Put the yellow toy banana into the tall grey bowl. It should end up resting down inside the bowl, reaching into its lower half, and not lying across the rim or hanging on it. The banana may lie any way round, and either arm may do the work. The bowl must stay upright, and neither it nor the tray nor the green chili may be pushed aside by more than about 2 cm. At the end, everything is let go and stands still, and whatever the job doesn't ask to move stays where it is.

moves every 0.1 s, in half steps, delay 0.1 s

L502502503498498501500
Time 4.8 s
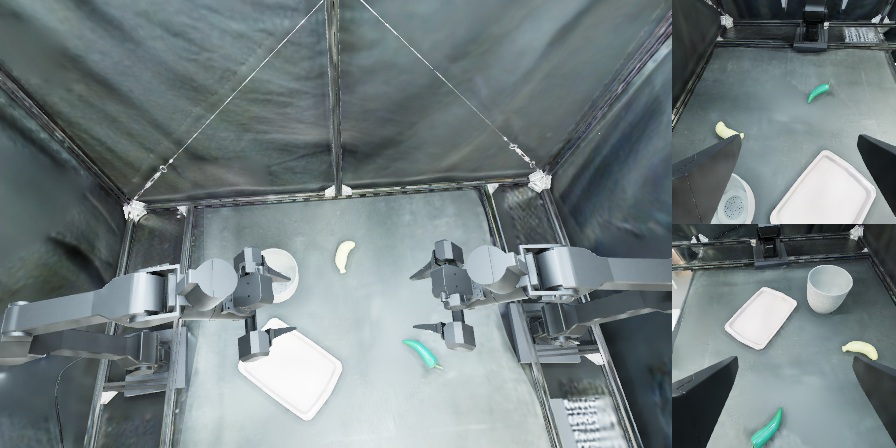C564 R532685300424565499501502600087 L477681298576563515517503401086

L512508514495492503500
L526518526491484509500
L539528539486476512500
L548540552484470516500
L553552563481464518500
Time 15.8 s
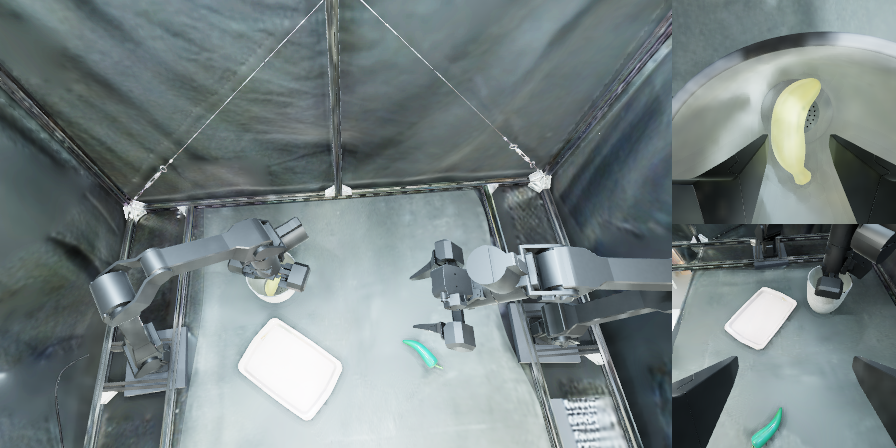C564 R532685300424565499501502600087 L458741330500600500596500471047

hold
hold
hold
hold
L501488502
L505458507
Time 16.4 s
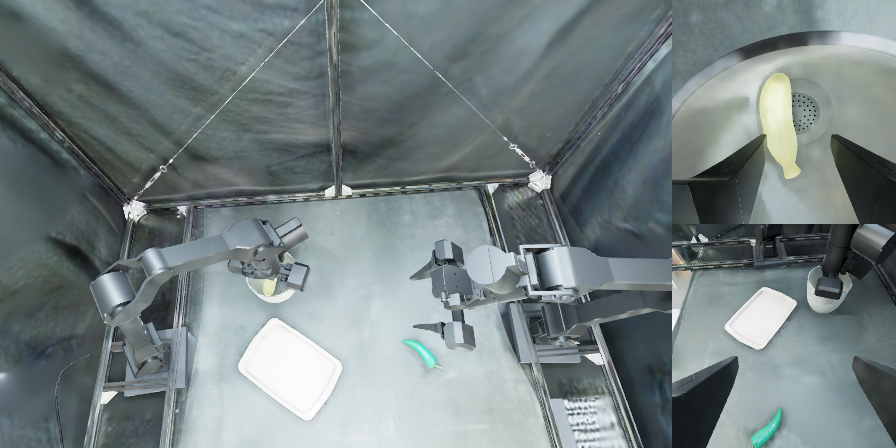C564 R532685300424565499501502600087 L458741330500600500596500471047

L504422509498500501500
L499396506497500502500
L491392501498500504500
L486406498498500504500
L489436498
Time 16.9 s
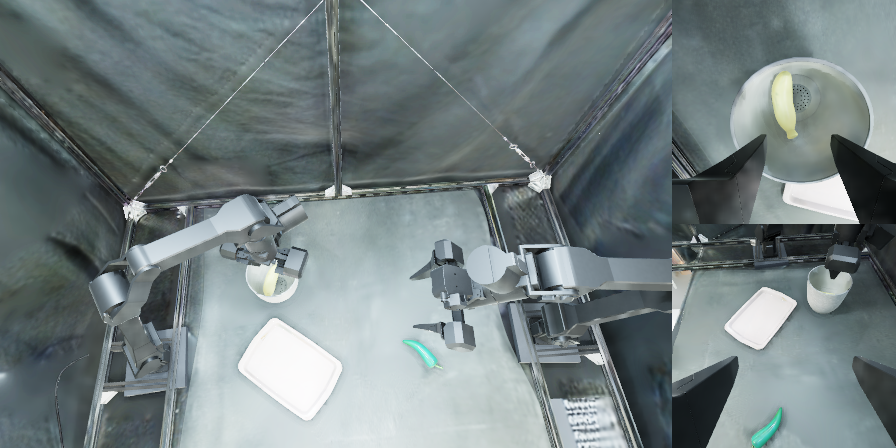C564 R532685300424565499501502600087 L457720331498600499596502472047

L494472499
L500494500
hold
hold
hold
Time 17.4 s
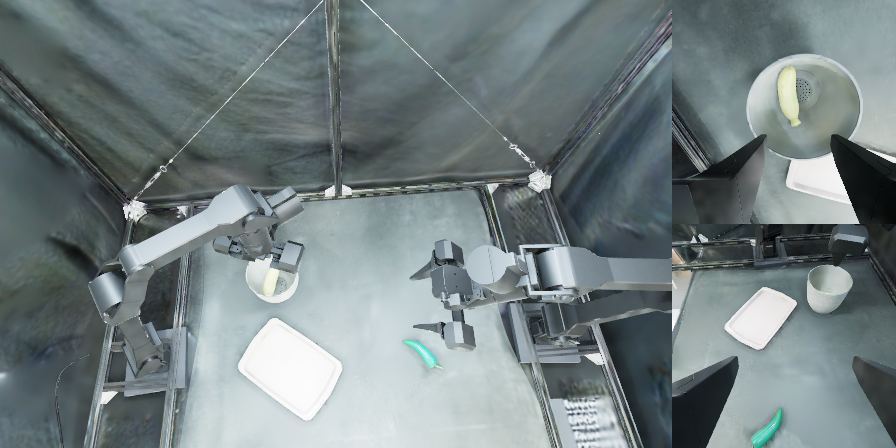C564 R532685300424565499501502600087 L456714331497600498596502472047

hold
hold
hold
hold
hold
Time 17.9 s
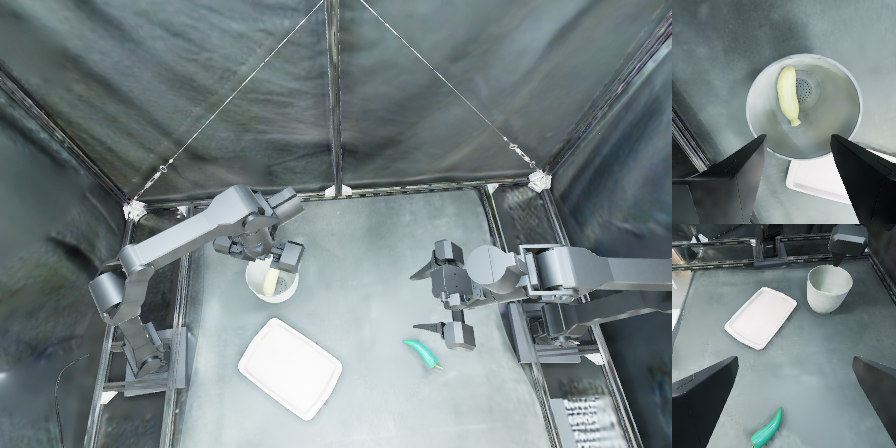C564 R532685300424565499501502600087 L456714331497600498596502472047

hold
hold
hold
hold
hold
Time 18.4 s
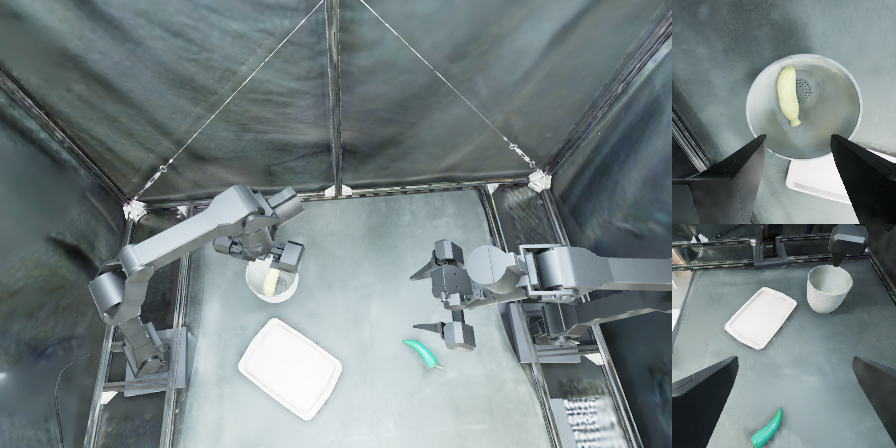C564 R532685300424565499501502600087 L456714331497600498596502472047

done
